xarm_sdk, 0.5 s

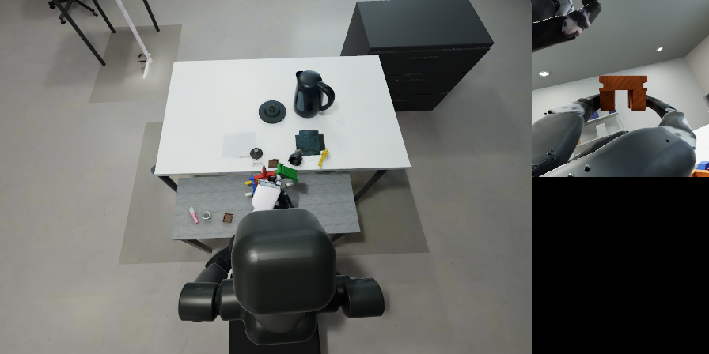R 384 8 145, 36 71 61, 92 -19 -33, 39, tips -1 96 168, -4 155 182, -10 98 117, -31 99 119, -48 100 120. L 396 -7 274, 95 -13 -27, 18 -48 86, 13, tips -6 115 157, -7 156 166, 8 110 110, 33 113 109, 41 114 111. Camera 40 24 1092, 40 1 -92, -2 -100 -2
right.set_servo_cartesian([383.9, 8.3, 145.1, -28.4, -46.2, -80.3])
right.set_gripper_position(368)
right.move_thumb(-1.5, 95.7, 167.9)
right.move_index(-3.6, 155.5, 182.0)
right.move_middle(-9.6, 97.7, 117.0)
right.move_ring(-30.6, 98.9, 118.9)
right.move_little(-47.8, 100.4, 120.4)
left.set_servo_cartesian([396.1, -7.3, 274.3, 107.4, -25.5, 74.5])
left.set_gripper_position(120)
left.move_thumb(-6.3, 115.1, 156.5)
left.move_index(-6.6, 156.0, 165.6)
left.move_middle(7.8, 109.5, 109.6)
left.move_ring(32.7, 112.7, 109.3)
left.move_little(41.3, 114.3, 110.9)

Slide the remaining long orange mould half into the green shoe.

right.set_servo_cartesian([384.1, 7.8, 144.8, -28.7, -45.8, -80.3])
right.set_gripper_position(0)
right.move_thumb(-1.7, 95.2, 168.1)
right.move_index(-3.5, 154.8, 182.0)
left.set_servo_cartesian([366.3, -16.5, 221.0, 112.4, -13.4, 64.2])
left.set_gripper_position(0)
left.move_thumb(-6.3, 114.9, 156.6)
left.move_index(-6.6, 156.2, 165.7)
